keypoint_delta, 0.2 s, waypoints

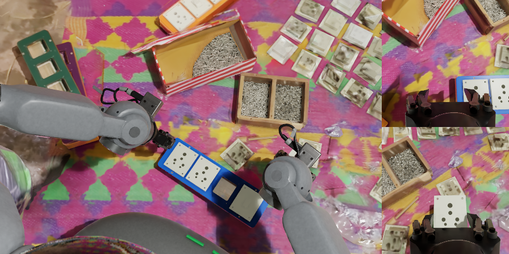R 272 1200 281, 27 91 32, 77 -1 -64, 64. L -83 1185 361, 15 96 23, 83 0 -55, 70. Camera 1304, 0 95 31, 100 0 0

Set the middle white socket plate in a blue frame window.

R463503489512501482476501518 L500500500496500502504500497
